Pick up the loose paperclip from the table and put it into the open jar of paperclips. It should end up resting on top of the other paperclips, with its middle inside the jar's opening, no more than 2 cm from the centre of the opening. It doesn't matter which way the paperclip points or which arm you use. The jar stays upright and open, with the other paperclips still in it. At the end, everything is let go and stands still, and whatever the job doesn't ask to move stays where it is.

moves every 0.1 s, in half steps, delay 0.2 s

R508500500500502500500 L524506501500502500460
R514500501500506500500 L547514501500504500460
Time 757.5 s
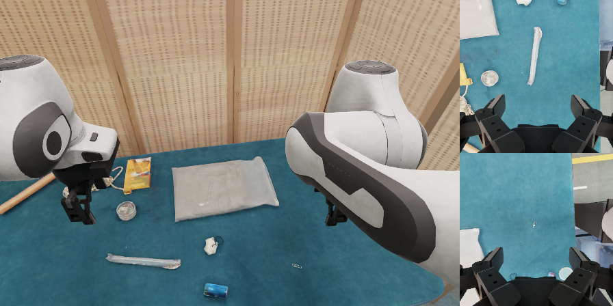C544 R553637346503600498506498400085e557551230 L428634344502600501506501400085e432551225

R535500501500512500500 L589528501500506500461
R551500500500518500500 L624540502500506500470
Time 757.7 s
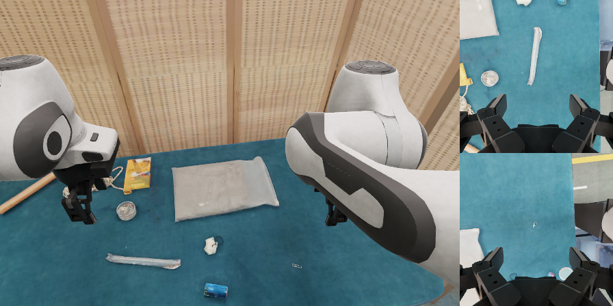C544 R553637346503600498506498400085e557551230 L430634344502600501505501400072e432551225

R574500498500526500500 L652556503500508500479
R587500494500530498500 L666568504500510500488
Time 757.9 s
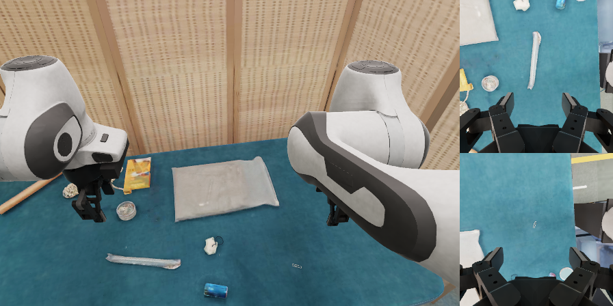C544 R555637346502600498503498400085e557551230 L437635344502600501503501400054e432551225

R598500490500534498500 L670576507500510500500
R601500485500536498500 L668578506498508500500
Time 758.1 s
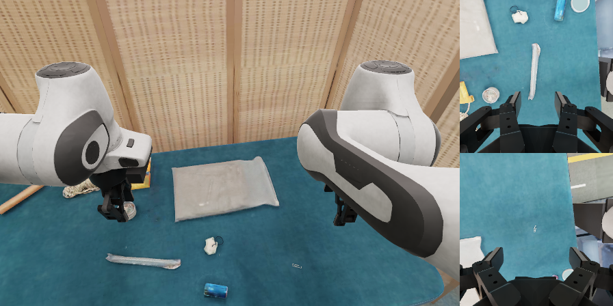C544 R560637346502600498498498400085e556551230 L446638344502600501500501400043e432550227

R602500479500536498500 L668582508498508500500
R603500475500538498500 L668582508496508499500
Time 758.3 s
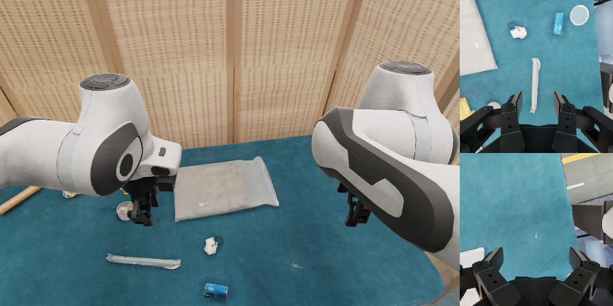C544 R567637346502600497489498401085e555551230 L459642344501600502496502400042e432549230

R595500472500536498500 L669582512496508497500
R590500469498534498500 L672582515496508497500
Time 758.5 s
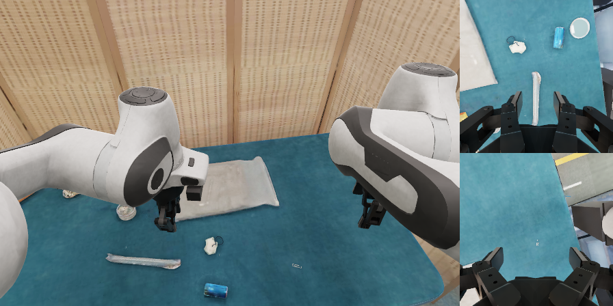C544 R576637344502600497478498402085e553551230 L474649344500600502493502400042e433547237

R575500470498530498500 L674586516496508497500
R565500472498526500500 L674590516494508497500
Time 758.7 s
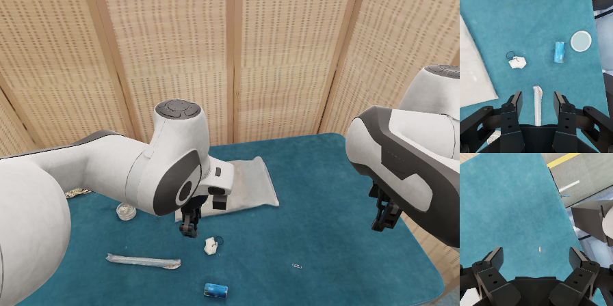C544 R583637342501600497470498405085e552551230 L486654344500600503490503401042e436545245

R547498477498520500500 L672596515494510499500
R534498482498514498500 L672600517494510499500
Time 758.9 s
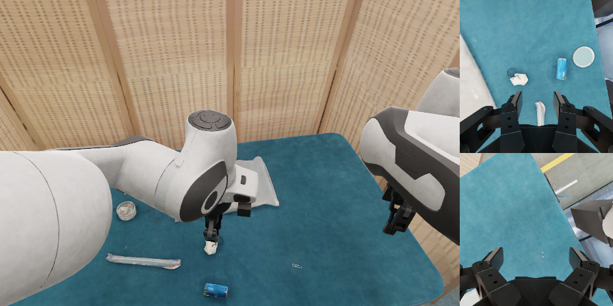C544 R588637340501600497463498407085e551551230 L498659344500600503487503401042e439544254

R519498487498510498500 L670606517494510499500
R510498490498506498500 L672612517494510497500
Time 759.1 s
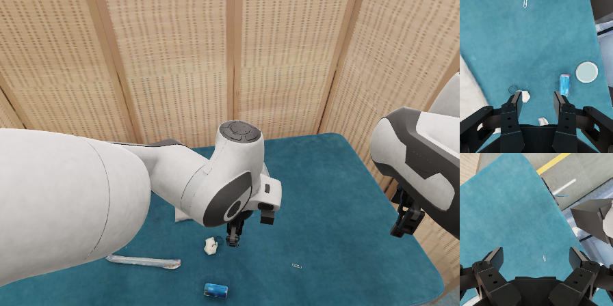C544 R591637339501600497460498408085e550551230 L510665344499600503483503401042e443544264

R505498493 L668624516494508497500
R505500493 L664632516494508497500
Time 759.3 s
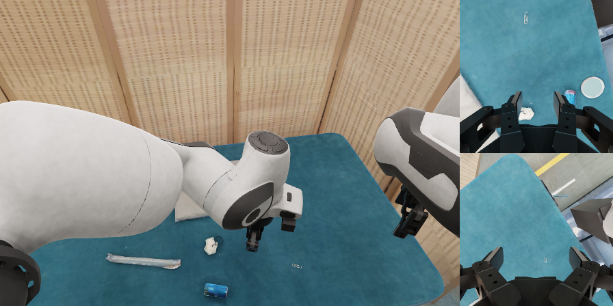C544 R592637339501600498459498409085e550551230 L521672345499600503480503402042e447546276

R505500493 L644636514493508497500
R505500493 L624636514494506497500
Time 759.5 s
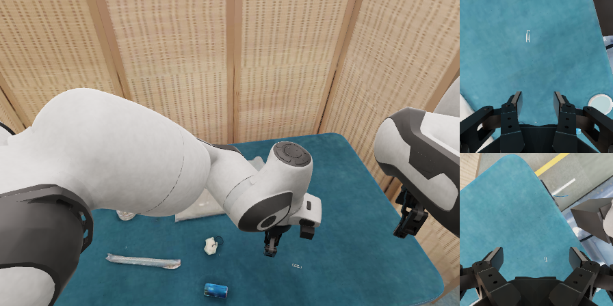C544 R592637339501600498458498409085e550551230 L532679345499600503477502403042e452551288

R505500493 L591622516496504499500
R503500493 L566608517498504500500
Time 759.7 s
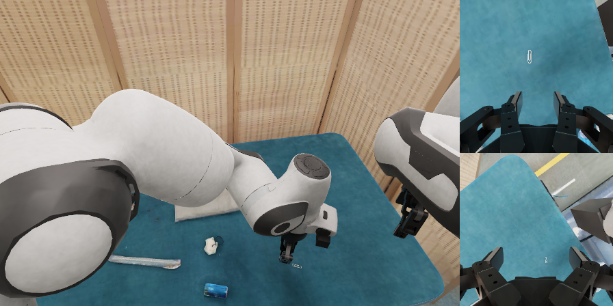C544 R592637339501600497458498409085e550551230 L539686345499600502475501403042e456555295

R501500494 L544580517
R499500494 L528558516
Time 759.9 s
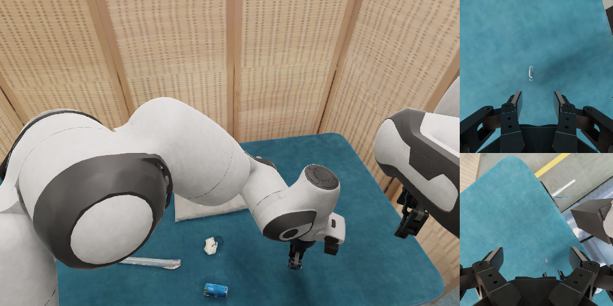C544 R592637339502600497458498409085e550551229 L545695345499600500473500404042e462561302

R499500496 L518534514
L514520511
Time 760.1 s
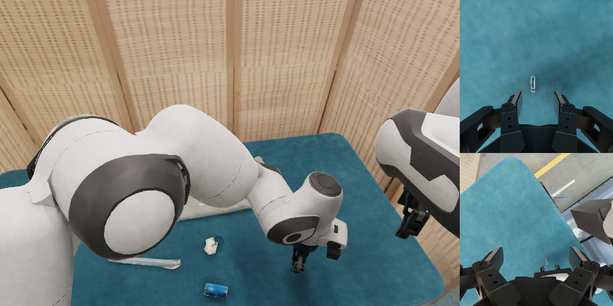C544 R593637338502600497457498410085e550551229 L548701345499600499472499404042e465566306

L511512508
L511510506
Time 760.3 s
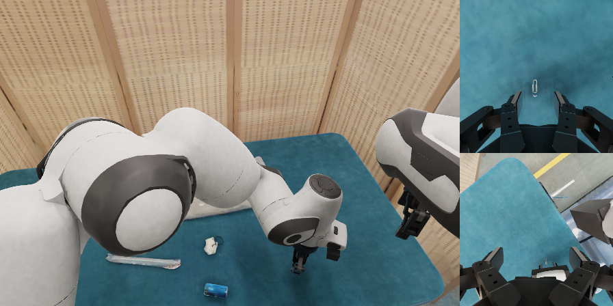C544 R593636338502600497457498410085e550551229 L548702346499600499472499404042e466567307

L509510504
L507512503
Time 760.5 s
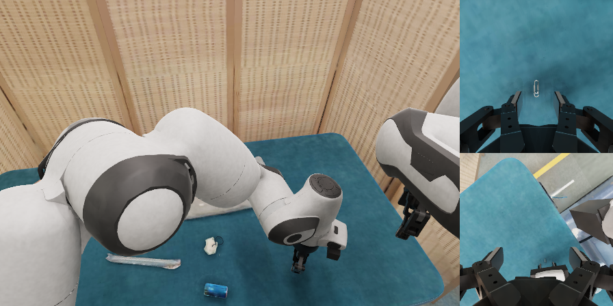C544 R592636338502600497457498410085e550551229 L549702346499600499472499404042e466567308

L507512503
L506510503
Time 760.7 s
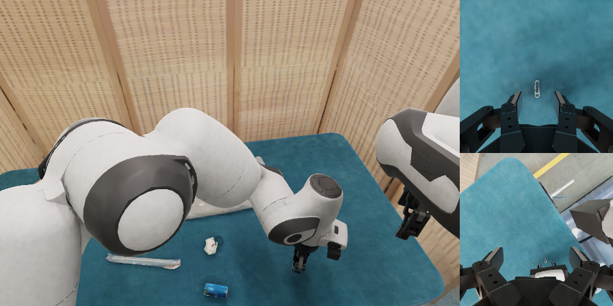C544 R592636338502600497457498410085e550551229 L549703347499600500472500404042e466567308

L504506503
hold
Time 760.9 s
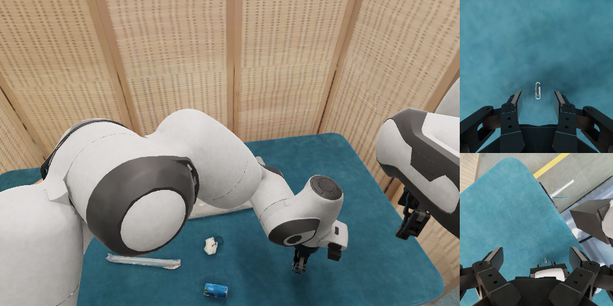C544 R592636338502600497457498410085e550551229 L549704347499600500472500404042e467568308

hold
hold
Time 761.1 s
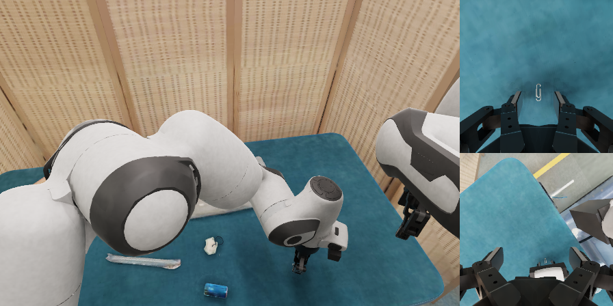C544 R592636338502600497457498410085e550551229 L550704347499600500472500404042e467568308

hold
hold
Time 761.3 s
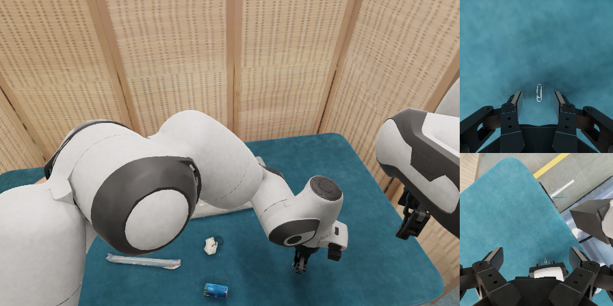C544 R592636338502600497457498410085e550551229 L550704347500600500472500404042e467568308

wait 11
L497498495500500500480
L497502493500500500480
L498504491498500500483
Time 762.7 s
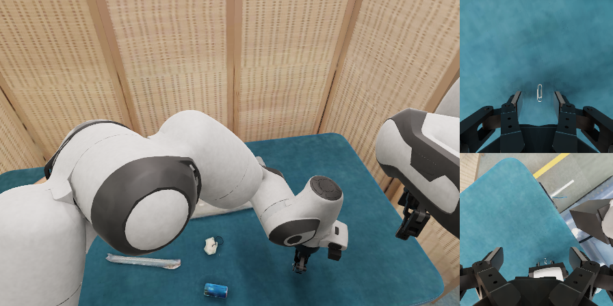C544 R592637338502600497457498410085e550551229 L550704347500600500472500404040e467568308

L496504491498500500492
L496504491
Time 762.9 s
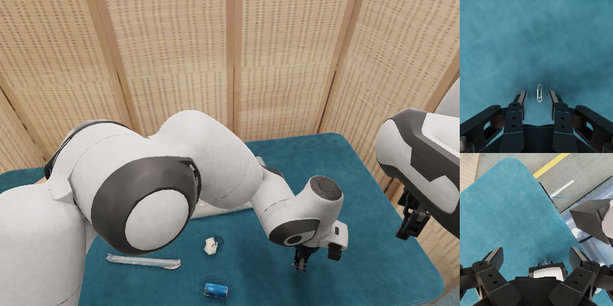C544 R592637338502600497457498410085e550551229 L550704347500600500472500404025e467568308

L498504491
L497506493
